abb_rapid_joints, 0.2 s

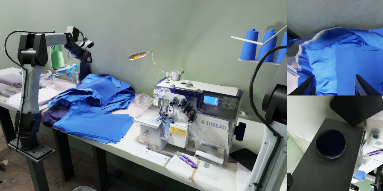R joints -22 103 94 -76 -40 63, 364 -429 190, 30 57 -76, -93 0 -36, 97. L joints 21 114 110 -34 10 22, 535 576 251, 78 12 -61, -1 -98 -20, 45. Camera -352 -362 531, 79 47 -39, 52 -86 0
T_ROB_R: MoveAbsJ [-21.7,103.0,93.9,-76.0,-40.2,63.2], vmax, fine, tool0;
T_ROB_R: g_MoveTo 97.0;
T_ROB_L: MoveAbsJ [20.9,113.7,109.6,-34.3,9.6,22.3], vmax, fine, tool0;
T_ROB_L: g_MoveTo 44.6;

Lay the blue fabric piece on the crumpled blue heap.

Stop;
